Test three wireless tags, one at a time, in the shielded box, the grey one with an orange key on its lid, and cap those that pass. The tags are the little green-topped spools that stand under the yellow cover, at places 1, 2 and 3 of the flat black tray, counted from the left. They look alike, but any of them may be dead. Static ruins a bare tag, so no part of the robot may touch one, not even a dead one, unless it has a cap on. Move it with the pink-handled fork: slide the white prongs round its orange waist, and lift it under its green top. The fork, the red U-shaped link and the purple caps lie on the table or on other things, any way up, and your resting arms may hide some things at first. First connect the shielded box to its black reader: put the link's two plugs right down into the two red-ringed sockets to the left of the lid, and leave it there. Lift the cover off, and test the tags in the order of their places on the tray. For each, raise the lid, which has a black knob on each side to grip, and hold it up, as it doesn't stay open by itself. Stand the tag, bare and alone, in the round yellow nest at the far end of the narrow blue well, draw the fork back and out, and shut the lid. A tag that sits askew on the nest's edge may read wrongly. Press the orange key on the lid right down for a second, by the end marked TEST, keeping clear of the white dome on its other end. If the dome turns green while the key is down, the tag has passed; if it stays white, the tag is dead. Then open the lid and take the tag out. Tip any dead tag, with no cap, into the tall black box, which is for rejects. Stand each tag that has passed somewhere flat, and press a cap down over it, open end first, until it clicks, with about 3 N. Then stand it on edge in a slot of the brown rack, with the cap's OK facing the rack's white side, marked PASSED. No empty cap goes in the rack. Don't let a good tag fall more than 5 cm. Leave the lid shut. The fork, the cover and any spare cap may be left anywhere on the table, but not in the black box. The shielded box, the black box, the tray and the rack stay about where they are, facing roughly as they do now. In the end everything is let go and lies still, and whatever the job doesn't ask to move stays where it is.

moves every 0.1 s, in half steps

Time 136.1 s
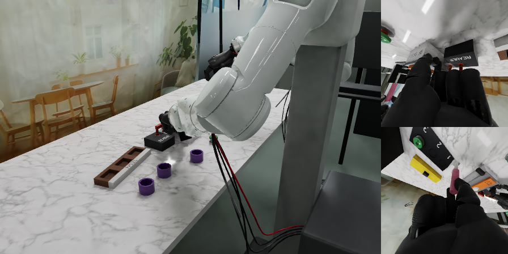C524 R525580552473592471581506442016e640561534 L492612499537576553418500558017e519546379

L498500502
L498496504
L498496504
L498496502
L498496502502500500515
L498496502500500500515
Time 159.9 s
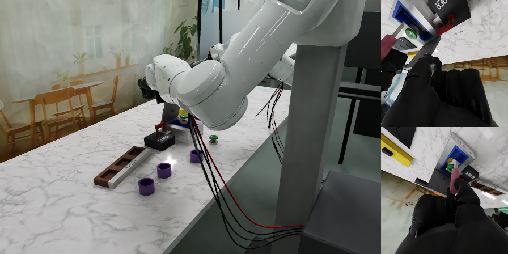C524 R500581515469591474581511443016e615569512 L474585511537576553418500558014e511545388

R496520504
R489536509
R483548513
R483544519
R481532521
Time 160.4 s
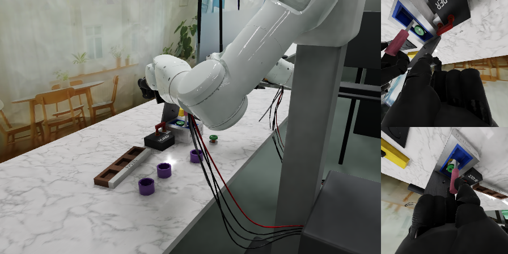C524 R496590517469591474581511443016e615569513 L474585511537576553418500558014e511545388

R487518515
R493512508
R498506502
hold
hold
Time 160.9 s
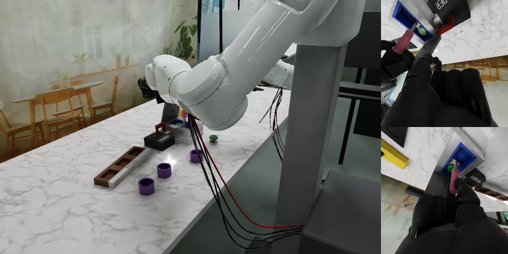C524 R495592518469592474581511443016e614569513 L474585511537576553418500558014e511545388

hold
R500502502500498500490
R500506504
R500510504
R500514502
R500516502498500500490
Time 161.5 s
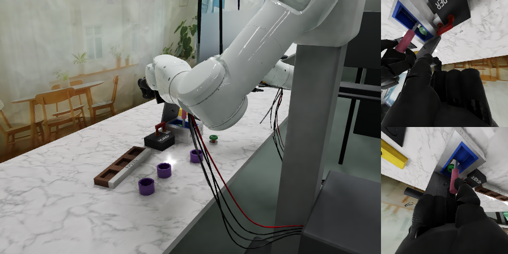C524 R494593519469591474582512443016e614569514 L474585511537576553418500558014e511545388

R500516502
R508512497498500496490
R517506489
R525500482496500494490
R530498476494500494490
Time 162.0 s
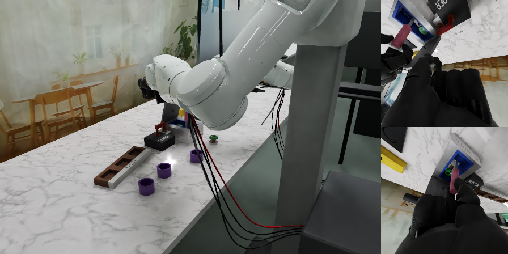C524 R497595517472592472582508443016e615569513 L474585511537576553418500558014e511545388

R525498480494500496490
R521500481496498496490
R513500489
R504500494
R502502496
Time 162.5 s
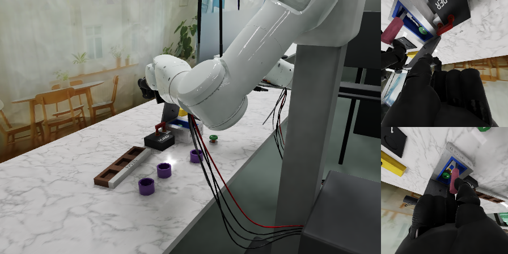C524 R500595514474592470582505443016e617570512 L474585511537576553418500558014e511545388

R502502496
R502502496
R502502496
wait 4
R502490500
R500480500
R498458500
R498440500
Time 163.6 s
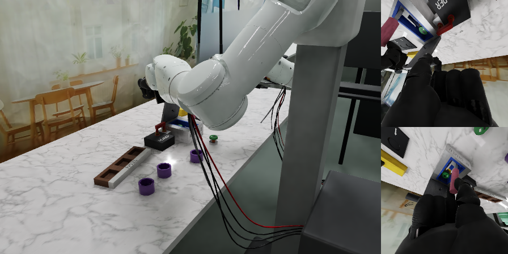C524 R502590514476592470582503443015e618569512 L474585511537576553418500558014e511545388

R525434510
R555442520
R566468559 L509506493
R562484588 L517508487
R556494618 L536518474
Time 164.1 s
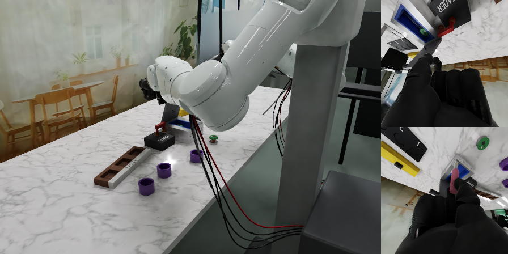C524 R513581522475592469583504445015e625569517 L475585510537576553418500557014e512545387

R550494624 L548528465
R546496623504506500490 L553538463
R544496619504506500490 L548544465
R532498588 L542550469
R522500564 L538554471
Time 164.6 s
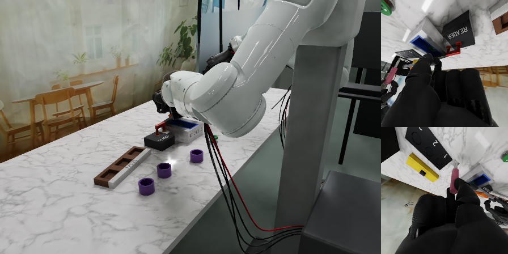C524 R524580549474592470582505443015e635565526 L487595503537576553418500558014e517544379

R510500529 L530556478
R505500514 L525560482
L517556489
L510550495
L506534498
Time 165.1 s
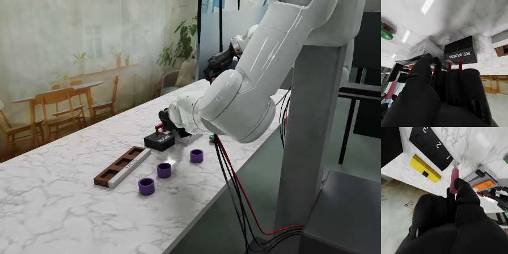C524 R525580552474592471582505443015e636565527 L492610498537577552418500557014e521547378

L504522500
L504508500502500500514
L502500500502500500509
hold
L502494504
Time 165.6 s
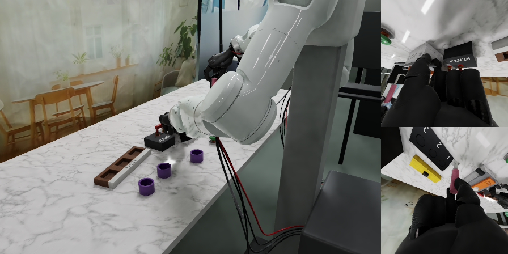C524 R525580552474592471582505443015e636565527 L492613498537577553418500557019e522548378

L502494504
L502494504
L502494504502500500515
L502496504502500500515
L500496502502500500508
hold
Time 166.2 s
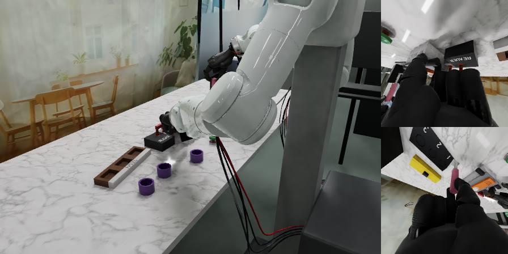C524 R525580552474592471582505443015e636565527 L492612498537576553418500557030e522548378

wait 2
L498488498
L496478496
L496460498498500502500
L498448500
L516456531494500506489
